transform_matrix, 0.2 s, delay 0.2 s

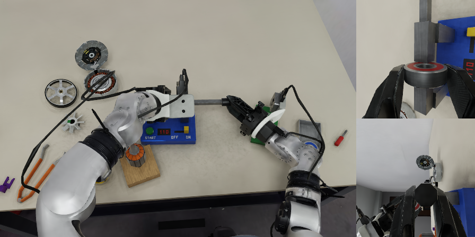R 400 -187 104, 88 48 0, 0 0 -100, 19. L 421 -38 123, 44 -47 -77, -80 19 -57, 42. Camera 60 31 687, 48 -12 -87, -25 -97 0
right matrix: 0.480 -0.003 0.877 0.400 -0.877 -0.003 0.480 -0.187 0.001 -1.000 -0.004 0.104; gripper: 0.019
left matrix: -0.411 -0.796 0.443 0.421 -0.865 0.188 -0.465 -0.038 0.287 -0.575 -0.766 0.123; gripper: 0.042

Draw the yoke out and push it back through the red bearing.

right matrix: 0.481 -0.003 0.877 0.400 -0.877 -0.003 0.481 -0.187 0.002 -1.000 -0.004 0.104; gripper: 0.015
left matrix: -0.408 -0.799 0.443 0.434 -0.867 0.186 -0.463 -0.038 0.287 -0.572 -0.768 0.104; gripper: 0.000
